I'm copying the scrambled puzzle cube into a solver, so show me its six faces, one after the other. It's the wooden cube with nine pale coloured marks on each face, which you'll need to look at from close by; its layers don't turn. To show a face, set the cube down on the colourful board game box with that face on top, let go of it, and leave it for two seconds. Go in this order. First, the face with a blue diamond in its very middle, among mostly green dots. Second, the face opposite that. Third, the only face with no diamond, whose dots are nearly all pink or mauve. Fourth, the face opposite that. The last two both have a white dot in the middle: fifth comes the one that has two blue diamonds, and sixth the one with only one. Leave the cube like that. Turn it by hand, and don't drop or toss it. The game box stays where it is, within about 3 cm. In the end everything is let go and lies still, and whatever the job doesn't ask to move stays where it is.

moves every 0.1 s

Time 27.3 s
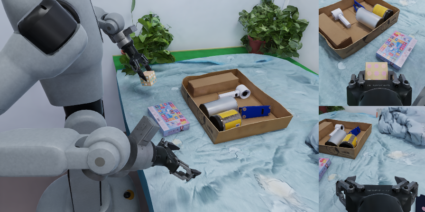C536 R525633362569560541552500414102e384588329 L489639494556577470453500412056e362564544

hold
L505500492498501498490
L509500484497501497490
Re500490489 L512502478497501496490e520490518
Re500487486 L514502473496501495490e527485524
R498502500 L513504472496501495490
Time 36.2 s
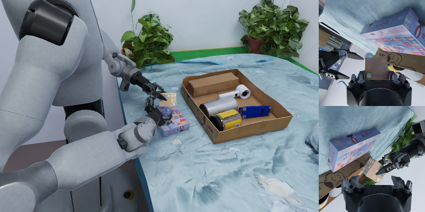C536 R506636439532521593435434537086e425593304 L512639450578521441543551575056e398580554

L500500501462490528490e490504495
L499499499462490529490e489505495
L500498499461489529490
L500497499461489528490
L500499499461490528490
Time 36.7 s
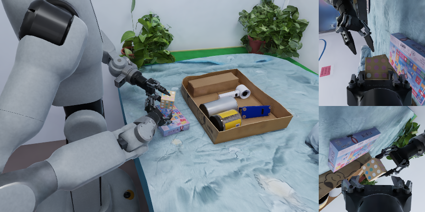C536 R506636439532521593435434537086e425593304 L512639450578521441488597519056e394582552

L500498499461490529490
L500499500461490529490
L500499499461490528490
L500500499461490529490
L499502500462490530490
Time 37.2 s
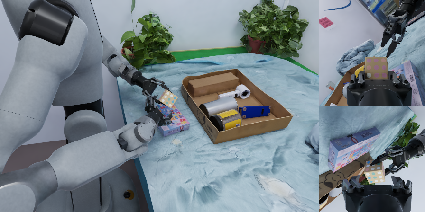C536 R506636439532521593435434537086e425593304 L512639450578520441444564447056e391583550

L499501501462490529490e488506492
L499500499461490529490e488508491
L500501500478494516490
L500501501496499503490
L499502500
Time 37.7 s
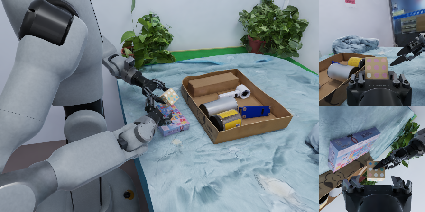C536 R506636439532521593435434537086e425594305 L512638450578520441438518424056e388585548

hold
L499502500
L499502500
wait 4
R503501510
R506502520499501499500
R508502526
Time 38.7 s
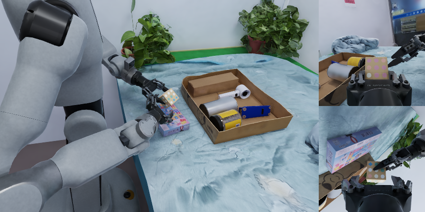C536 R508637444532522592435435538086e426598308 L512639450578520441438518424056e388585548

R508503527
R508503521501500500494
R507502516501500500494
R504502509500500500460
R502501505500501500460
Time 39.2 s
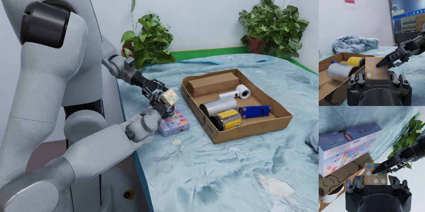C536 R510639452532521592435434538064e429605314 L512639450578520441438518424056e388585548

R501500502500501500463
R501500501500500500478
R501499501500500500478 L500499500500500500531
R501499501500500500478 L499499500500500500531
L498499500500500500526
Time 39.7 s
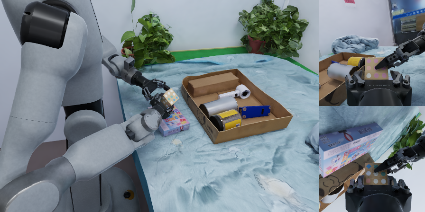C536 R511639452532522592435434538056e429605314 L512639450578521441438519424081e388584548

L497499502500500500508
L489497509
L482495515
L479494517
L479493516
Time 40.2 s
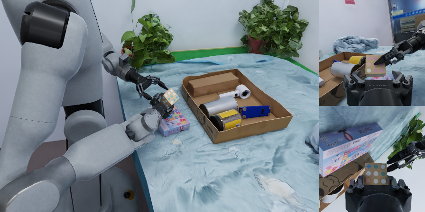C536 R511639452532521592435434538056e429605314 L504637456578520441438519424086e386575553

R500500500497498490490 L483495512
R500500500493496479490 L488497508
R499507499489497481490 L493497506
R499514499487500486490 L495497506
R499516501485502489490 L495497505
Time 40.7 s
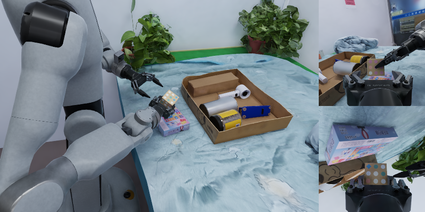C536 R511643452537529588419463546056e432605313 L499636460578521441437519424086e386566556

R499519502484503491490 L496498504
R499517503484502491490 L496498504
R498517502484501492490e517504502 L496498504
R499514502485500491490e526502498 L496498504
R498513502485497490490 L497498503
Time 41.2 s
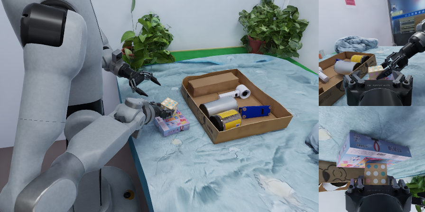C536 R512652452545547576417492555056e438606314 L497635461578521441437518424086e386562557

R498509502490497493490 L497498503
R499504501494498496490e523497496 L497498503
R500502500497499499530e526494493 L499499502
R500501499499499499530
R499499497500500499525 L502502499501499503500
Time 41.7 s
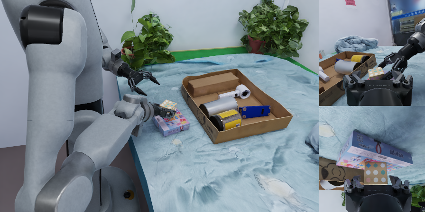C536 R511654453546550574415500553081e446605312 L496635462578522441438518424086e387560558

R498500495499500500508e516491492 L504505498502498506500
R494496489e518483484 L505506495503497508500
R491490483 L506507494504497509500
R487487480 L506506492504497509500
R486487478 L507506492504497509500
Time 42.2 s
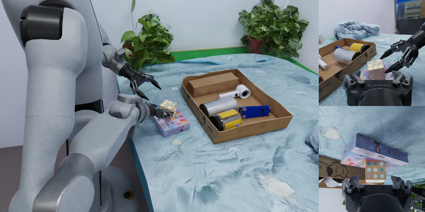C536 R507649446546550573415500553085e450597305 L498641461576539448439514422086e387562558

R488486480e508471478 L505503493502498507500
R489486482e511472480 L504500495501499504500
R490487486 L503502498501499503500
R492489488 L503502497501499503500
R493492490 L504503497501498505500
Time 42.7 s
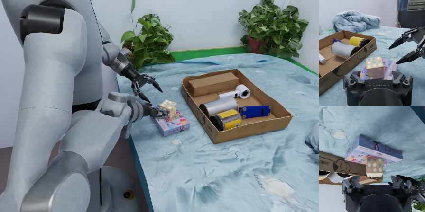C536 R503643439546550573415500553085e453586297 L499643459574547451440511421086e387567556

R495493491 L504503497501498505500
R496494492 L504501497500498504500
R497495493e507486493 L503501497499498504500e496511494
R497496493e508487494 L503501498499498503500e496511494
R496496494 L502502498499498503500
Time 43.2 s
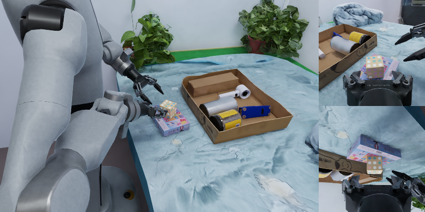C536 R501640436546550573416500554085e454580294 L500645458571552453442506418086e386572554

R496496494 L501502499500498504500
R496497494 L502500499500498503500
R497498495 L503499499
R498498495 L503501499499498502500
R498497495 L502502499499498503500
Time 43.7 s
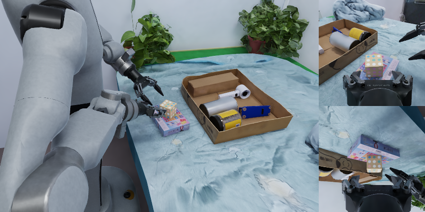C536 R499638434546550573415500553085e455577293 L501646457570556455444502417086e386575553

R499498496 L502500500
R499500498 L503500500500498502500
R500501498 L503501500499497503500
R500501498e505497499 L502499499
R500501498e506497499
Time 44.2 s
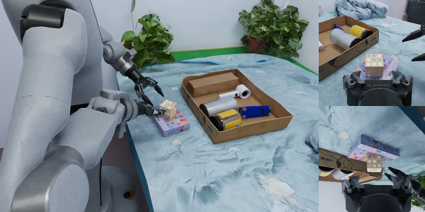C536 R499637434546550573415500553085e456576292 L501647457569557456447500415086e386577552

hold
hold
hold
hold
hold
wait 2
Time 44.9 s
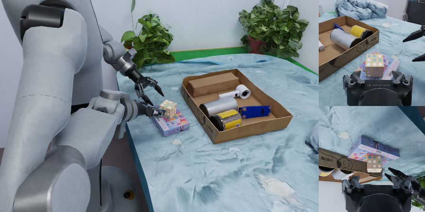C536 R499637433546550573415500553085e456575292 L502646457569557456447500415086e387579551

L509505497
L519511494
L522517491
L521520490
L516517491501500500494
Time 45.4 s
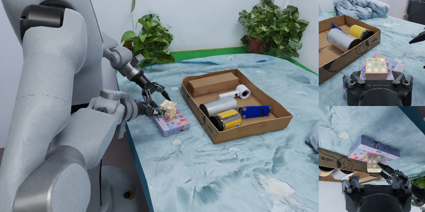C536 R499637433546550573415500553085e457575292 L511652453570557456447500415085e390590545

L511514494501499500494
L505509497500500500460
L502505499500500500460e507499503
L501503501500500500464e507496505
L500502500500500501479
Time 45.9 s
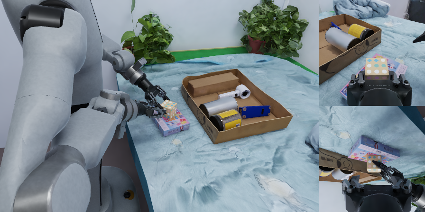C536 R499637433546550573415500553085e457575292 L513654451570557457448500415056e394592545

L499492500506505497479
L499482500512511493479
L499471498512514492490
L500465497512514492490
L500477498521520486490
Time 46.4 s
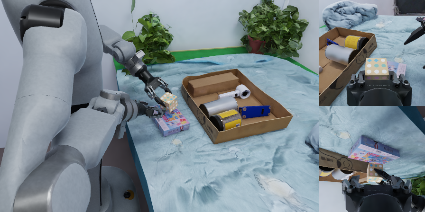C536 R499637433546550573415500553085e457575292 L513644452569558455433526431056e399586550

L499490497529526480490
L497501498532528479490
L497501497532528479490
L498501498533528479490
L497501498533528479490
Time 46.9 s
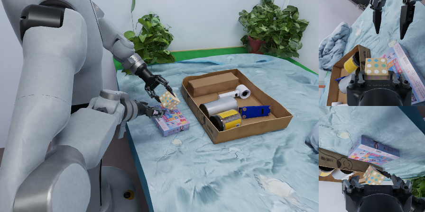C536 R499637433546550573415500553085e457575292 L513642451569557455436577499056e408578556

L498501498533528479490
L497502498533528480490
L498502499532528480490
L498502500532527480490
L498503502533527479490e503496502
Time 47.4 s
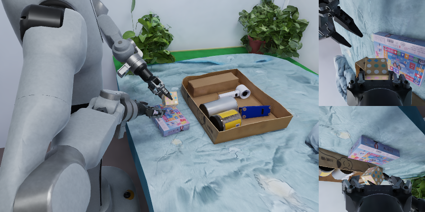C536 R499637433546550573415500553085e457575292 L513642450568556454488571569056e414573558

L498503502533527479490e502497501
L499504503533527479490
L500504502534527479490
L499504503534526479490
L499503502533526479490
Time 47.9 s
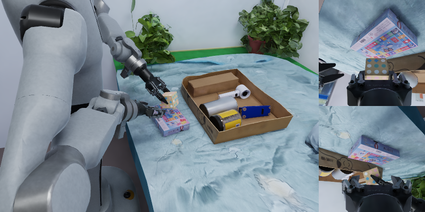C536 R499637433546550573415500553085e457575292 L513642450569557454548511587056e416571559

L499502501518515489490
L500503503505504498490
L500502503
L500502502
L500502502
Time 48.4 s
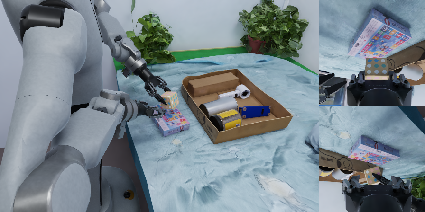C536 R499637433546550573415500553085e457575292 L512642451568557454556500583056e416570560

L500502501
hold
hold
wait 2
L500507500503500505490
L499515500507501510490
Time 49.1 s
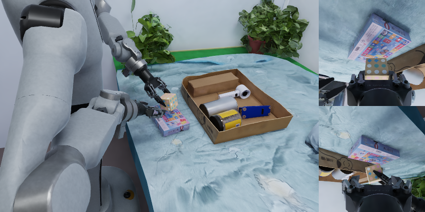C536 R499637433546550573415500553085e457575292 L511646451564563456556500583056e419571559

L501515498508501512490
L501517499508501513490
L501515499508501511490
L502514500508500509490
L502509499505500506490
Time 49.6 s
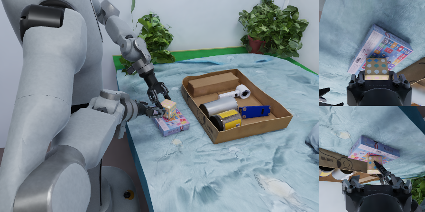C536 R499637433546550573415500553085e457575292 L511654450549580466557500582056e430577555

L503505500502500504490e518495498
L502502502501500502531e514489502
L501500501501500500531
R504499502502495500500 L498499500500500500526
R507498503505491500500 L497497500499500500509
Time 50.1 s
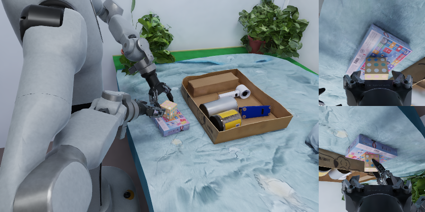C536 R499637435542548577413497549085e458573292 L511655451547582468557499582085e433574556

R515498501505489500500 L492493504495500494500e485481511
R515499502505488501500 L487490507491500488500e467475516
R517498502505488500500 L480494508491501489500
R516499502504488500500 L481495505492501491500
R515499501503490499500 L487496504494500493500
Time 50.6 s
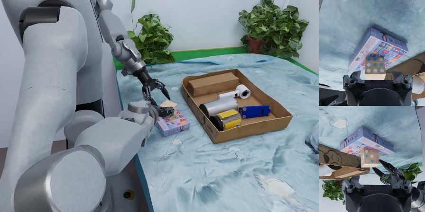C536 R504635437522541588404491528085e463568291 L507650455562566458557499582086e420565561

R514499501503492499500 L490498503496500495500
R510499502502493499500 L492498502496500496500
R509499503502494498500 L493499503496500497500
R507498503502495498500 L493500504497500497500
R506499502501495498500 L494499504497500496500
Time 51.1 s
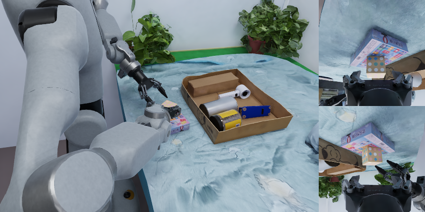C536 R507635437512538592402493516085e465570292 L504648456567558453557499582086e414562562

R505499503501495498500 L493500503497500497500
R506499503502495498500 L494501504498500497500
R506499503502495498500 L495500503498500497500
R506499502501495497500 L494500503497500497500
R505498503501496497500 L495500502498500498500
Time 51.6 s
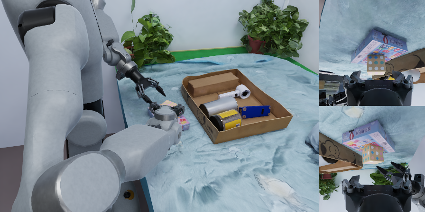C536 R509635438505536593400496507085e467573293 L502647457571551451557499582086e411561562

R505498503502496498500 L496502503499500499500
R503499502 L498500501
R503500501 L498502502
hold
hold
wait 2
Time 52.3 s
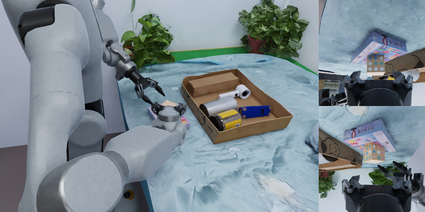C536 R510634439503534594400497504085e467574294 L502647458571550450557499582086e411561562

hold
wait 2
L507506494
L515512489
L521514487
L523514489
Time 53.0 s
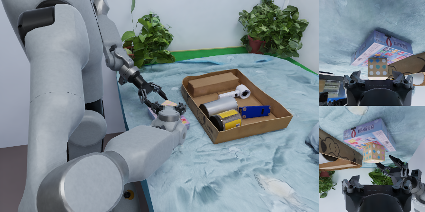C536 R510634439502534594400497504085e467574294 L507652453570550450558500582086e416567561

L519511491500500500494
L515508494500500500494
L509504498500500499460
L505501499500500499460
L503500500500500500463
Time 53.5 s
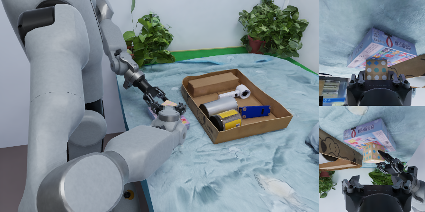C536 R510634439502534594400497504085e467574294 L511655451571550450558500582056e420572559

L502499498500500500479
L501485499495494498479
L501471499490488496479
L499461496487487493490
L500457496488487492490
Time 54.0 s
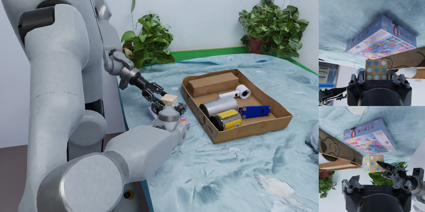C536 R510634439502534594400497504085e467574294 L512644451581538456544508589056e418573558

L499474497480486502490
L500489495470487512490e488509496
L501497498468487515490e486507497
L502495500468487514490
L501495498468487514490
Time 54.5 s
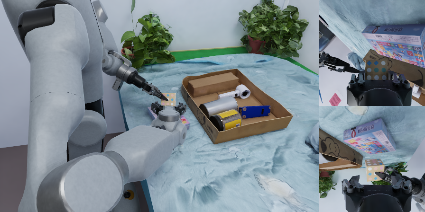C536 R510634439502534594400497504085e467574294 L511641451584535458514561578056e413577557

L502495499469487514490
L502495498482493508490e488506497
L502494498495498501490e490505497
L501496498
L501496498
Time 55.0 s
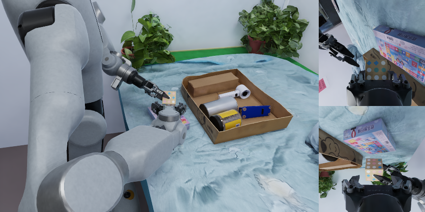C536 R510634439502534594400497504085e467574294 L512640451584535459500577564056e410578556

L502497499
L502497499
L501498499
hold
hold
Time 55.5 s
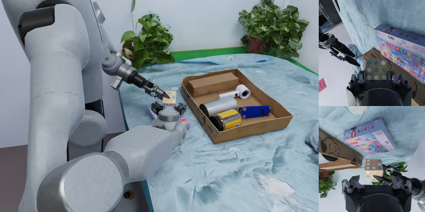C536 R510634439502534594400497504085e468575295 L512640450584534458501577564056e410578556

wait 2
R502504510
R504508520
R502509528
R502510530 Le491503498
R500508524500500500495 Le489504497
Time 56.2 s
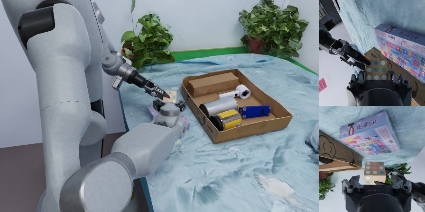C536 R511638450502534594400498503084e470586301 L512639450584534458501577564056e408579556

R501506517500500500495
R501503509500500500460
R500501504500500500460
R500501501500500500463 Le488504497
R500501501500500500478 Le487505496
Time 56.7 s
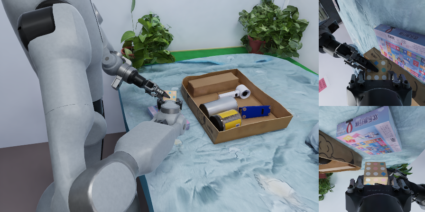C536 R512639453502534594400498503056e471589304 L512639450584534459500577564056e406580555

R500501500500500500478 L499500500500500500531
R500501500500501500478 L499499500500501500531
L498499501500501500526
R498500500 L497500503500500500509e488501498
L488496506e482493501
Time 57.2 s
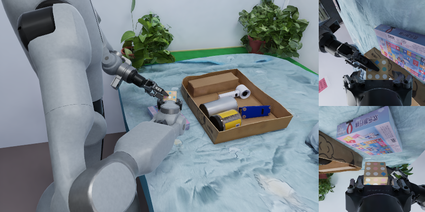C536 R512640453503535594400498504056e471589304 L511639451584534458501577564086e403579555

L479493510
L475491512
L475490511
R500500500500508521490 L480493508
R500500500501515543490 L486495505e486486502
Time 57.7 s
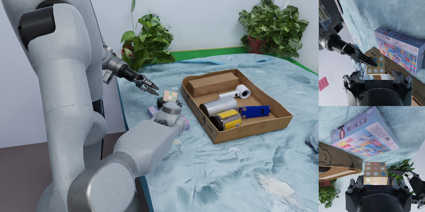C536 R511640453502535594404475512056e469590304 L501635456584534458501577564086e397568558

R500499501502518549490 L490496503e487492500
R502499501501518548490 L492497503
R500500500501518548490 L494498503
R501498501502518548490 L495498503
R499499501502518549490 L494498502
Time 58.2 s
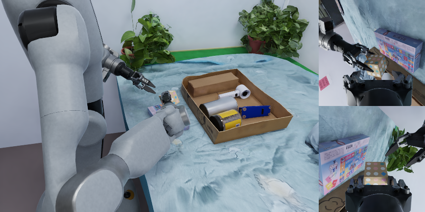C536 R511640453502535594470411534056e464596306 L497633458585534458501577564086e394565559

R501499501502518549490 L493498502
R501500500501518549490e497504503 L493499502
R502500500501518549490e499502502 L494499502e491495499
R501501499501518549490 L495499501e490497498
R501501500501518548490 L497499501
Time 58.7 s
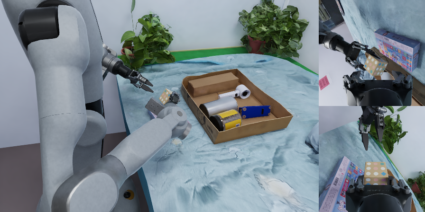C536 R511640453502534594563427525056e461599308 L495632459584534458501577564086e392562559

R500501500501518548490 L498499500
R501499500501518549490
R501508500499515534490
R501515500496511518490e485511508
R498522500494511514490e483511508
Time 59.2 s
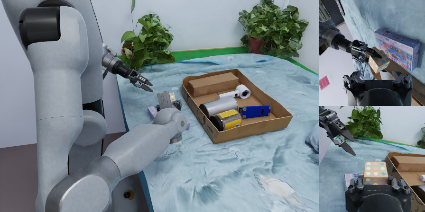C536 R511645452506540591598480503056e456603311 L495632459584534458501577564086e391562559

R498523501493512513490 Le492501497
R497521501494511512490 Le491501497
R497515502496510512490
R498510502498507509490
R500505502500505505490
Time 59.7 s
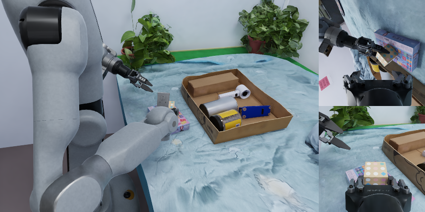C536 R510654453512550586599499487056e451606314 L495632459584534458501577564086e390562558

R502502500500502502530
R501500500500501501530
R501499498500500500525
R501497497500500499508 Le492502497
R500493491497500500500 Le491502496
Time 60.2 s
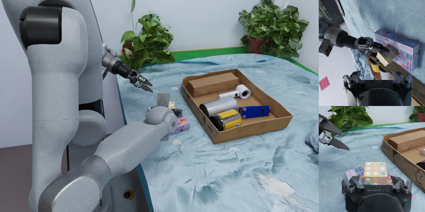C536 R510654452512551585599500486085e450606314 L494632459584534458501577564086e388563558

R499489486494500501500
R500487486494500500500
R500487488495500500500
R500490491496500500500
R501492494
